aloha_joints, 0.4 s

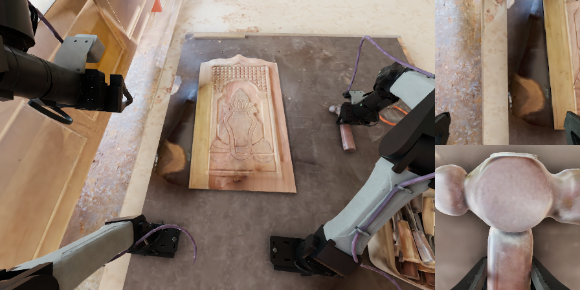R joints -25 138 109 -54 -3 -25, 446 -425 14, 13 0 -99, 1 -100 0, 30. L joints 12 75 91 -78 6 12, 282 274 308, 48 0 -88, -1 -100 -1, 90. Camera 60 0 601, 40 7 -91, 9 -100 -4
[0.214, 1.312, 1.586, -1.357, 0.098, 0.203, 1.00, -0.434, 2.405, 1.901, -0.947, -0.056, -0.436, 0.34]

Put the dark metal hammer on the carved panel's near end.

[0.214, 1.312, 1.586, -1.357, 0.098, 0.203, 1.00, -0.410, 2.311, 1.954, -1.128, -0.057, -0.420, 0.00]
